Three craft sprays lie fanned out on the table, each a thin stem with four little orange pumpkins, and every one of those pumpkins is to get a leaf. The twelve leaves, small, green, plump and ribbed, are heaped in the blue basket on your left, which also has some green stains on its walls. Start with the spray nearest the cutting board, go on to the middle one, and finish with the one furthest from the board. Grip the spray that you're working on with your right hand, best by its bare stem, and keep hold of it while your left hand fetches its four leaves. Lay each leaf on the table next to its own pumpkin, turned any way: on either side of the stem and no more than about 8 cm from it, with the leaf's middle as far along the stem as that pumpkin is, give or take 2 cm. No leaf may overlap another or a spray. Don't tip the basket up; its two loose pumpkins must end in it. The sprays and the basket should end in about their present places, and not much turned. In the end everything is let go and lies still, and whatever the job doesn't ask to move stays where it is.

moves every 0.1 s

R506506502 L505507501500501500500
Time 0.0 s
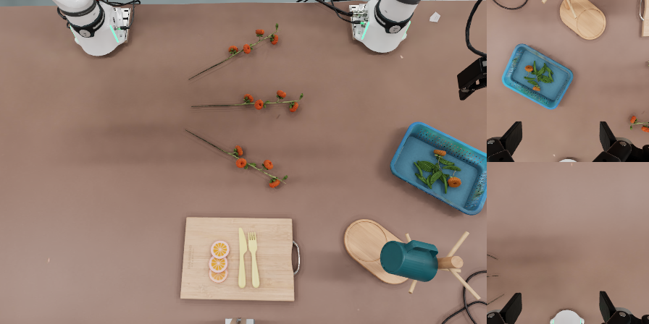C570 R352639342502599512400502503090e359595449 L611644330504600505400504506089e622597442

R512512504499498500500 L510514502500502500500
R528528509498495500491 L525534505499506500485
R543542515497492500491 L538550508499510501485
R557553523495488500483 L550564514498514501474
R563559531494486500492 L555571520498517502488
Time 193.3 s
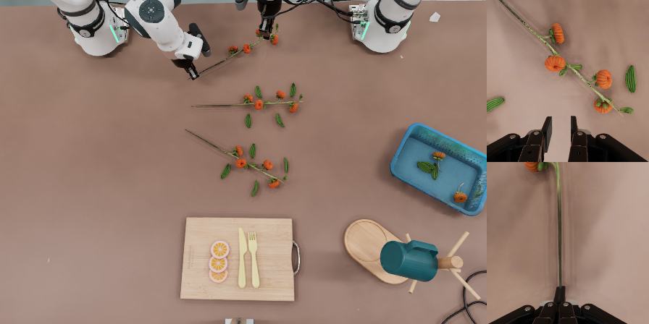C570 R451764428517598510547500412001e388603439 L517735444500600499528501596025e609596463

L534497419501479499500
L532496421501479500500
L532496422501479500500
L533496422501479500500
L533496422501479500500
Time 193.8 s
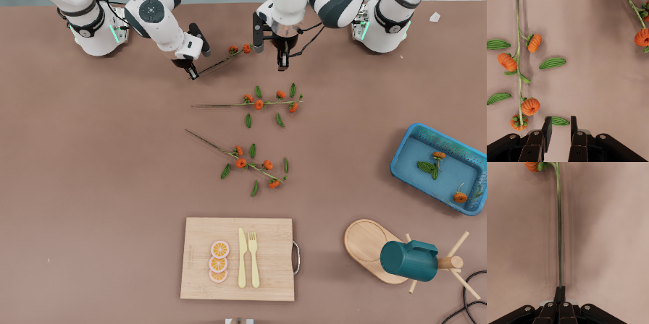C570 R451764428517598510547500412001e388603439 L527735416500600500501500600025e610595458

L535498424501478499500
L538500426501478499500
L542502430501477498500
L546502433502476498500
L551502438502475498500
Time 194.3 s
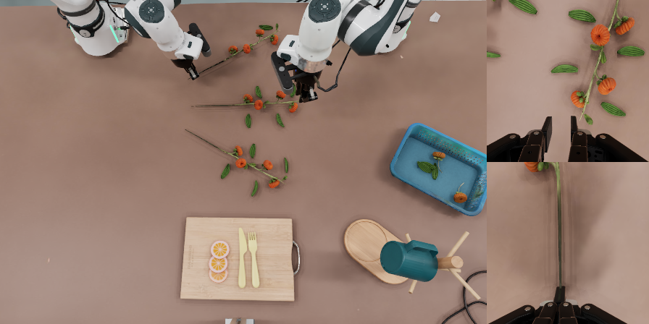C570 R451764428517598510547500412001e388603439 L543735383499600499468501595025e611596450

L556501441502475499500
L562500446502475499500
L566499450502476499500
L570499457502476499500
L573499462502476499500
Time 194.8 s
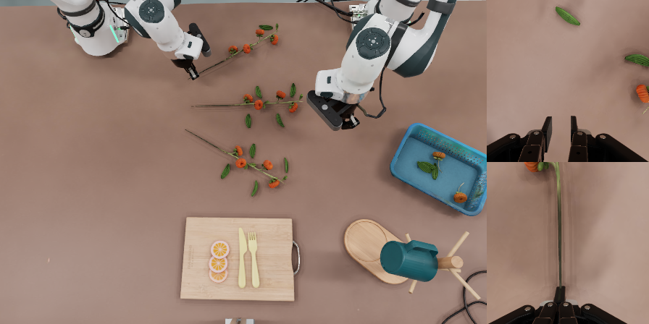C570 R451764428517598510547500412001e388603439 L567735361499600498440501580025e615597444

L576499468502476499500
L578499472502477499500
L581498478502478499500
L582498482502478499500
L584498486502479499500
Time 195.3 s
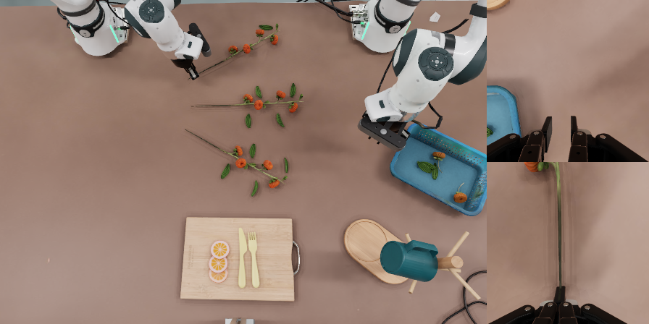C570 R451764428517598510547500412001e388603439 L598735349500600498419501558025e620597442

L585498488502480500500
L586497489502481500500
L586498489502482500500
L583498489503485500500
L580499489503487501500
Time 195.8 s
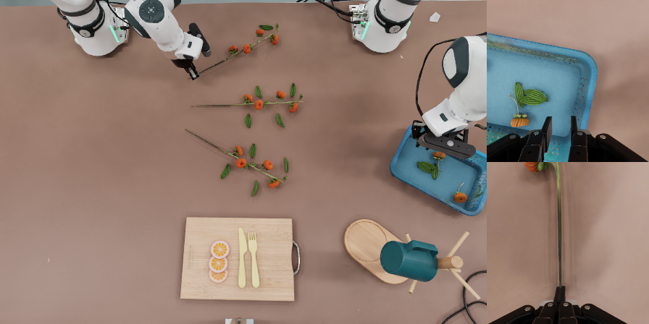C570 R451764428517598510547500412001e388603439 L631734343501600498406502535025e626598440

L568500490503491501500
L557501491502493501500
L538501494502496502500
L525500496502498502500
L512499499502500503500
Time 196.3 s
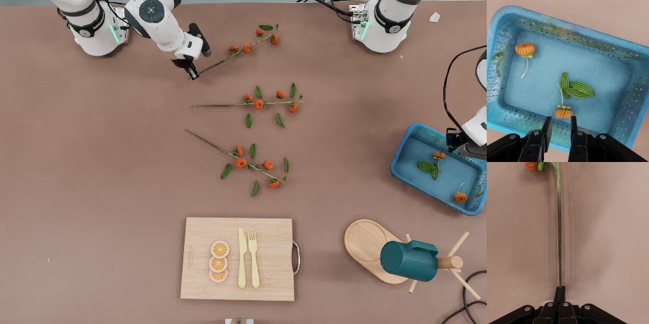C570 R451764428517598510547500412001e388603439 L652735340503600499403503526025e629599435

L505498500502501503500
L501498502502501503500
L498498503502501503500
L498498503502502503500
L498498503502502503500
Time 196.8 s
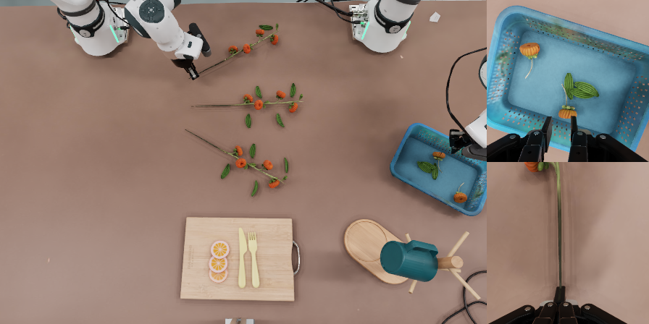C570 R451764428517598510547500412001e388603439 L653735339503600499403503526025e630600434

L498498503502501503500
L497499502501501503500
L496499501500500503500
L496500501
L496500501
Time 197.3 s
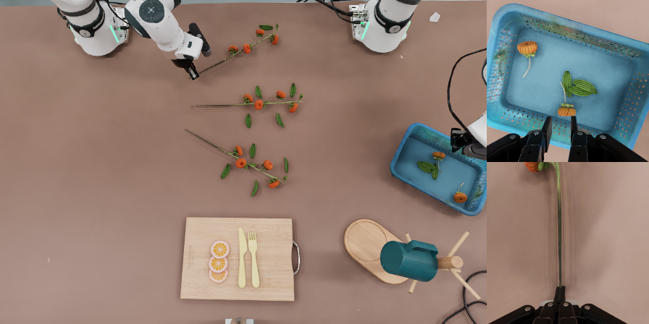C570 R451764428517598510547500412001e388603439 L653735340501600500404501527025e630600434

L497500501
L498500501
hold
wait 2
L498504494
L496509486500501500500
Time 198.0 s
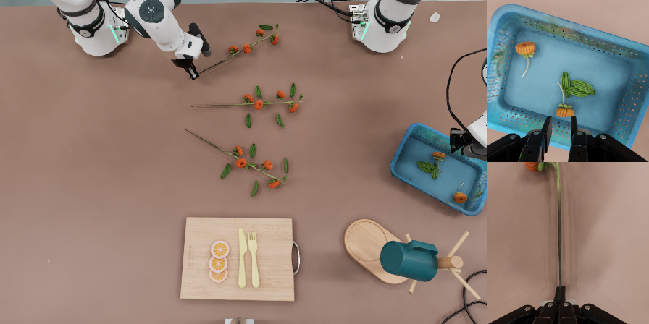C570 R451764428517598510547500412001e388603439 L652735340500600500404500527025e630600434

L492524471500503500500
L490537457500504500500
L492552457500504499500
L495562463
L499562475
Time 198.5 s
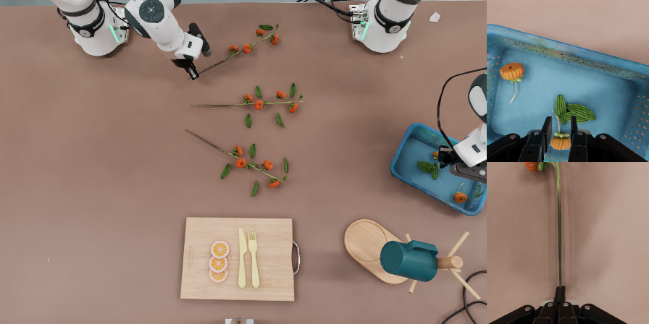C570 R451764428517598510547500412001e388603439 L648748330500600501405499530025e630607420

L502555484
L503541489
L503529491
L503518491
L502512492
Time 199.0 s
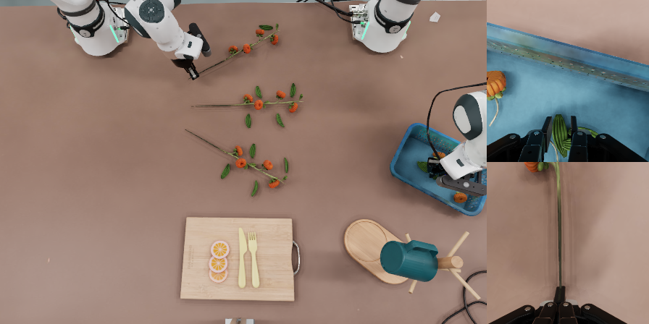C570 R451764428517598510547500412001e388603439 L648763329500600502405499530025e631614410

L502509493
L501507493
L501505494
L501504493
L501503494
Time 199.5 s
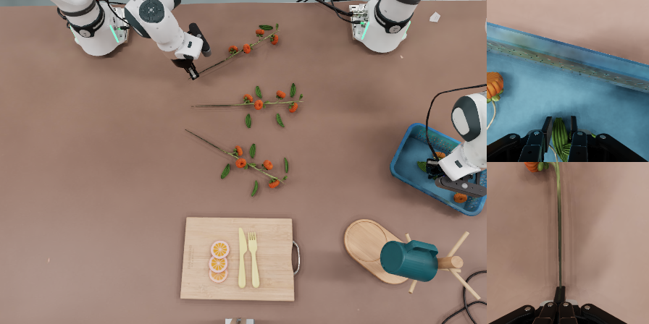C570 R451764428517598510547500412001e388603439 L648764328500600502405499530025e631615409

L501503494
L501502494
L501502494
L501502495
L501502496
L500501498
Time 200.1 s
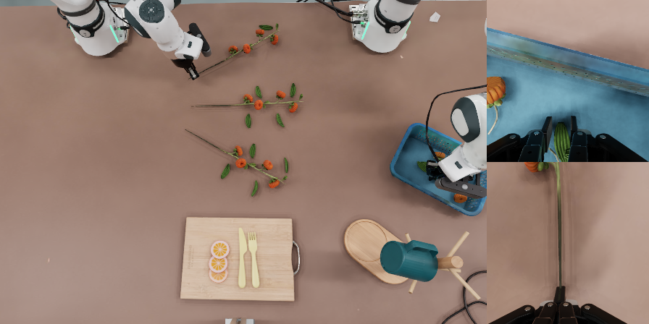C570 R451764428517598510547500412001e388603439 L649765327500600501405500531025e631616408

hold
hold
L500499500500500500474
L500499500500500500474
L500499501500500500476
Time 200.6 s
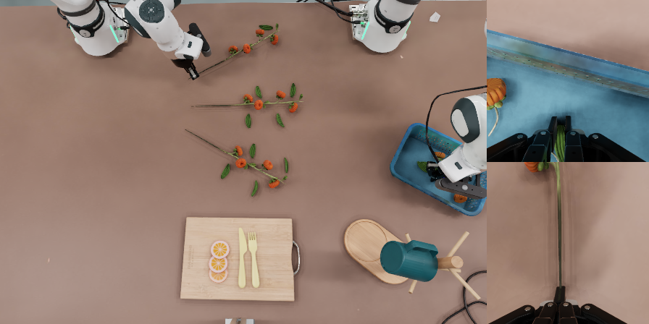C570 R451764428517598510547500412001e388603439 L649765327500600501405500531013e631616408

L500499501500500500486
L501497493500500500487
L502495486500500500487
L503486481
L503480479
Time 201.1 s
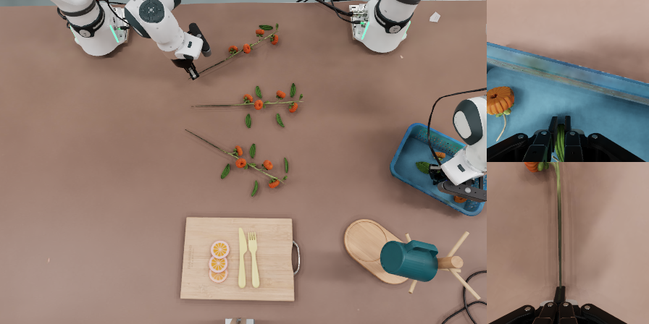C570 R451764428517598510547500412001e388603439 L649763324501600499405501531012e631616408

L502463485
L501449492
L501445499
L500445505
L501457509
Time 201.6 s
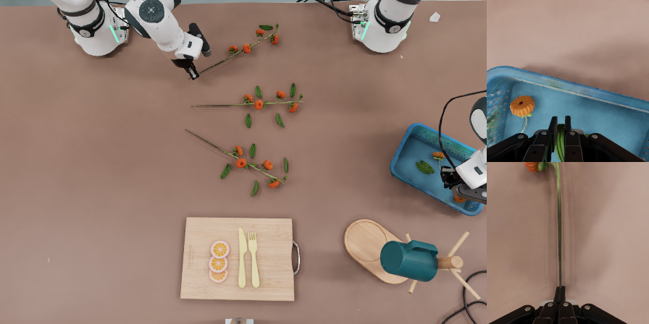C570 R451764428517598510547500412001e388603439 L649748317499600499405500531012e631613412

L502471511
L502484511
L503493512
L503496512
L503496511
L503496511
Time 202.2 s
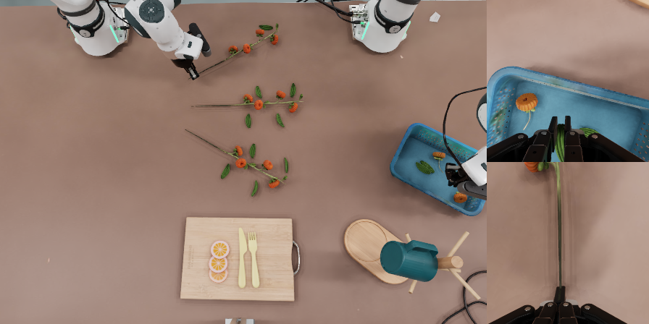C570 R451764428517598510547500412001e388603439 L649743317499600499405499531012e631610415

L503496511
L503496510
L504496508
L504496506
L502497504
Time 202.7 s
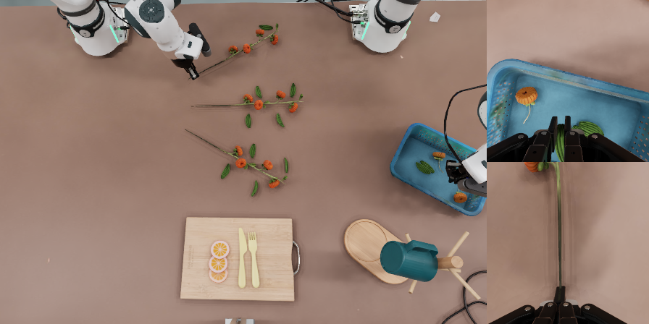C570 R451764428517598510547500412001e388603439 L650743319499600500405499531012e631609416

L501498502
hold
hold
L499501498
L500501498
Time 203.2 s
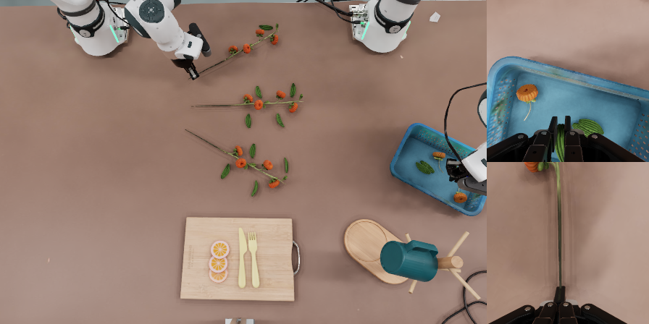C570 R451764428517598510547500412001e388603439 L650742320500600501405500531012e630609417

L500501498
L501501498
L501501498
L501501498
L500501498
L500501498
L491501499
L482500500
L457499502500499500490
L435498505500498501490
L415496508500496501490
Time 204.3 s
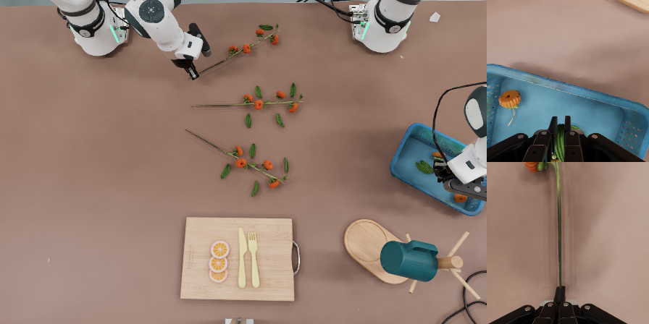C570 R451764428517598510547500412001e388603439 L641742319501600501404500529012e628609417

L404493511499495501490
L403491516499494500490
L405490520499493500490
L409490527499493500490
L412491532499492501490
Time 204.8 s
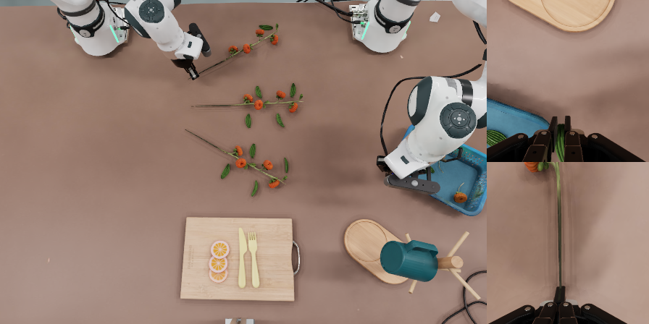C570 R451764428517598510547500412001e388603439 L600741325501600501402500521012e617606421

L416491540499492501490
L419491546499491501490
L423491554498491501490
L427491559498491501490
L433491567498490501490
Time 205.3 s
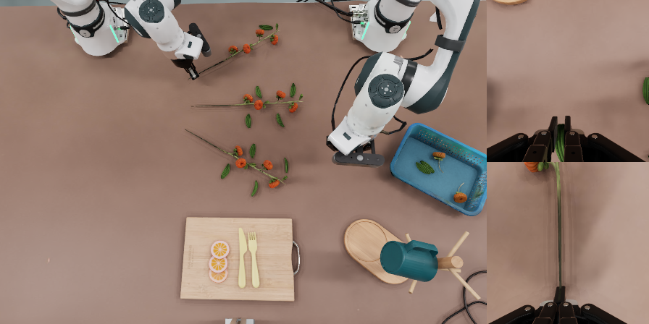C570 R451764428517598510547500412001e388603439 L567739343501600502400500509012e610603428

L439492572498490501490
L447492578498490501490
L452492581498490501490
L460492586498491501490
L464492588498491501490
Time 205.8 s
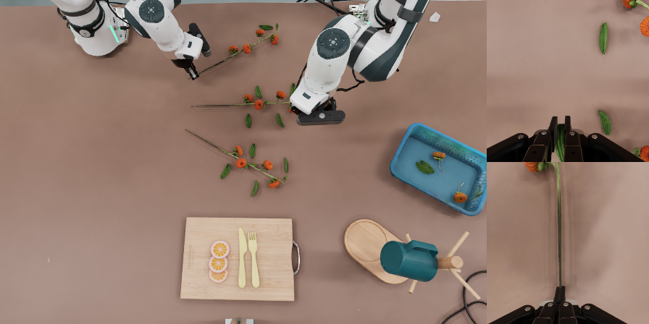C570 R451764428517598510547500412001e388603439 L545738372501600502400502496012e608599441

L470492590498491501490
L472492592498490502490
L473492593498490502490
L473493595498490503490
L473494595499491503490
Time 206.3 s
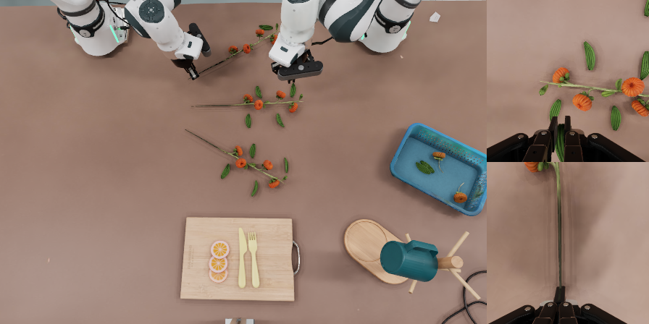C570 R451764428517598510547500412001e388603439 L533737407503600500401503486012e609596454

L472495594500492504490
L474505586500492504490
L476515578500493504490
L481534562501494503490
L485550549502496503490
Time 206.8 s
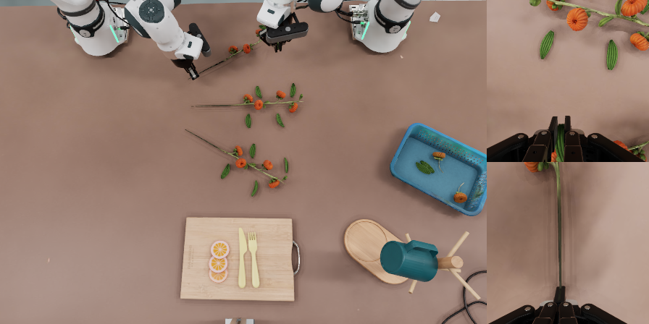C570 R451764428517598510547500412001e388603439 L525740437501600497402501478012e608596461

L489561530502498502490
L490567520504498501490
L491559513506498501490
L491549508506498501490
L489533504504499501490
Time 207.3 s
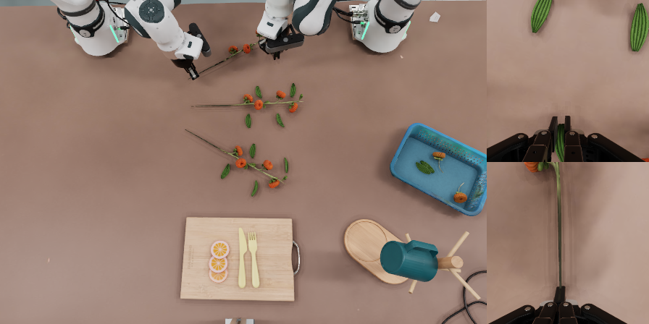C570 R451764428517598510547500412001e388603439 L525760443501600498403501477012e594602447

L489522502
L489512502
L489507503
L490503502
L491502502
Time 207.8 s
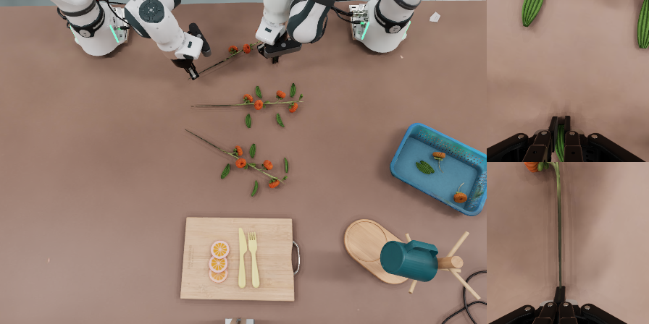C570 R451764428517598510547500412001e388603439 L524765443502600499403502477012e589605443

L492502502
L493502502
L493502502
L494502502
L495502502
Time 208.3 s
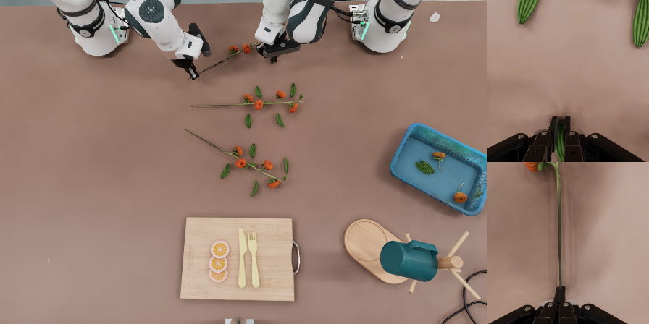C570 R451764428517598510547500412001e388603439 L523765444500600499403500477012e589605443

L497502501
hold
hold
hold
hold
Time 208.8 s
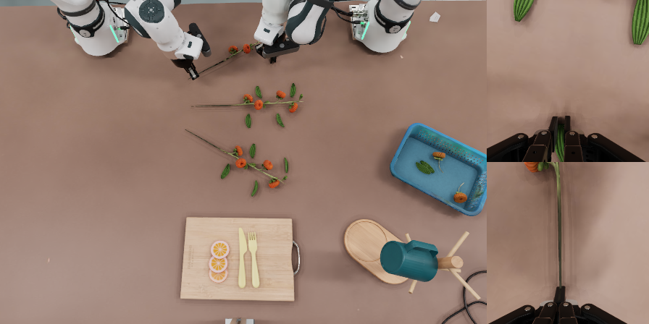C570 R451764428517598510547500412001e388603439 L522765444500600500403500477012e588605442

L500500500500500500514
L500499500500500500514
L500499500500500500514
L500499500500500500505
L501491500
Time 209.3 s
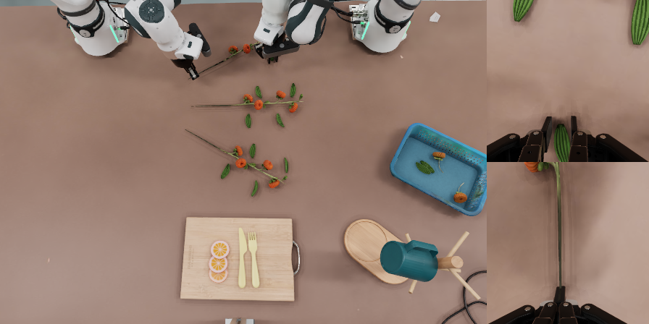C570 R451764428517598510547500412001e388603439 L522765444500600500403500477026e589605443

L501483500
L502459499
L505437496
L515424483499503499500
L525420471496505499500
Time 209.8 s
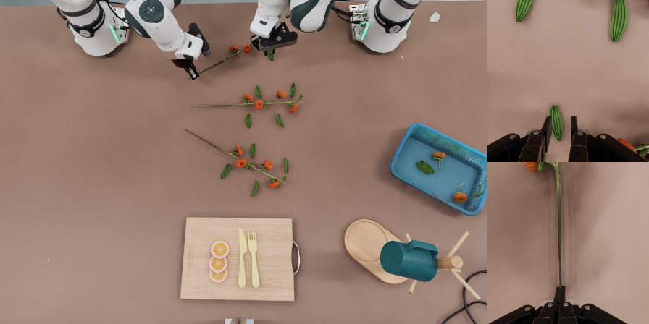C570 R451764428517598510547500412001e388603439 L518752444499600504403500477026e597600449

L541432455495507499500
L551446446496508499500
L560466436497510499500
L564481430499512500500
L566492429501513500508
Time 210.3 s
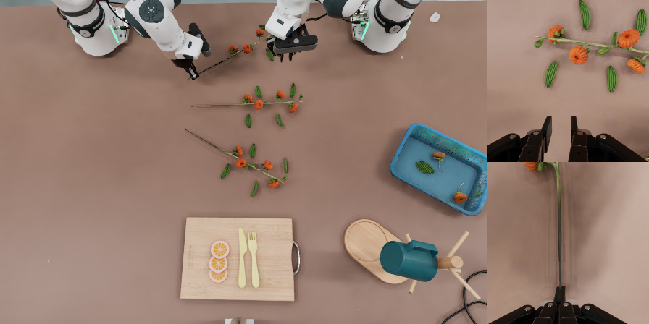C570 R451764428517598510547500412001e388603439 L533735420500600498401500489026e614595464

L565497431502514500508
L565498435502515500513
L564497438501517500506
L566497441500518500511
L569497442500519500506
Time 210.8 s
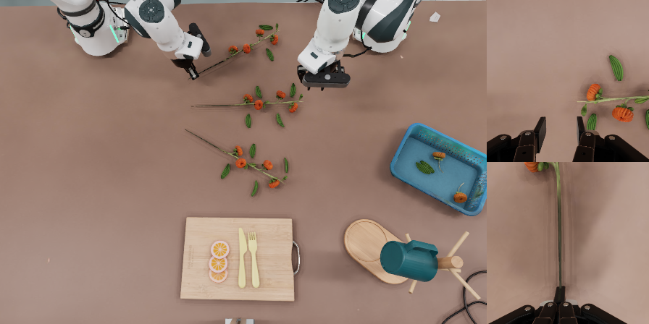C570 R451764428517598510547500412001e388603439 L555735393500600500400499508042e617594460

L571497445500520499511
L572498446500520499506
L573498448500520500511
L572499449500520500506
L574500452501520500510
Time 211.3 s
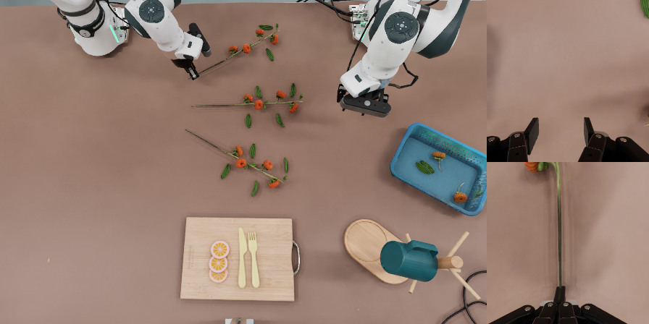C570 R451764428517598510547500412001e388603439 L580734373500600499404500529056e621594457

L575501454501519499506
L577502457501519499510
L579502459501518499506
L582502463502518499505
L584502466502517500500
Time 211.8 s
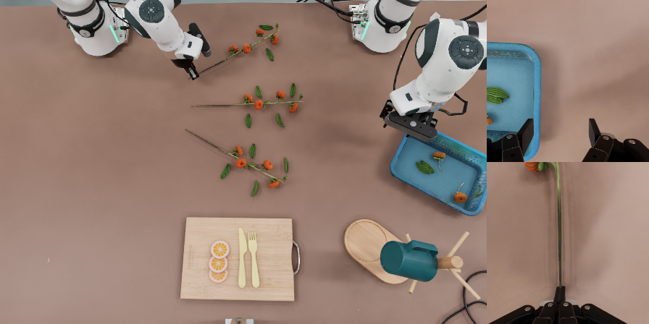C570 R451764428517598510547500412001e388603439 L614734355500600498414501550067e624595449

L582501470502515500500
L579501474502513500500
L566501479502511500500
L554501483503509501500
L536501488503506502500
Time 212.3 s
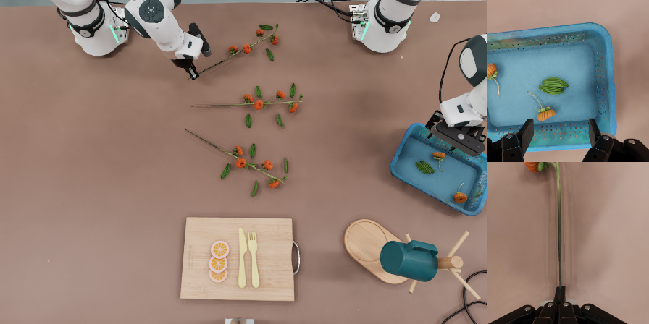C570 R451764428517598510547500412001e388603439 L643735345503600498421503561067e628597441

L523500491503504503500
L511500495502503503500
L503499497502502504500
L498499500501502504500
L496499501501501504500
